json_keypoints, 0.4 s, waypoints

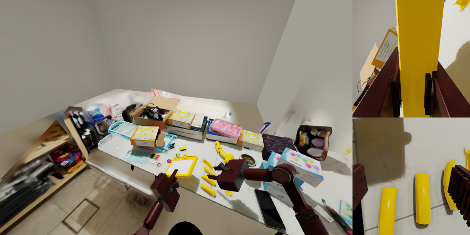R 508 -205 122, 50 57 -66, 75 -66 0, 61. L 529 -4 87, 90 -43 0, -23 -48 -85, 11. Base. Camera 95 -1 705, 87 0 -50, 0 -100 1
{"right": {"points": [448.5, -273.2, 200.8, 478.0, -178.6, 122.0, 538.6, -232.0, 122.0]}, "left": {"points": [420.6, 48.1, 86.8, 525.1, -11.6, 73.8, 532.3, 3.4, 100.5]}, "base": [0.0, 0.0, 0.000]}

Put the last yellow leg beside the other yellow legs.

{"right": {"points": [448.6, -273.7, 200.8, 478.3, -179.1, 122.1, 538.5, -232.3, 122.0]}, "left": {"points": [398.7, 47.6, 45.8, 507.1, -4.0, 36.6, 508.1, -1.6, 56.5]}, "base": [-0.1, 0.0, -0.001]}
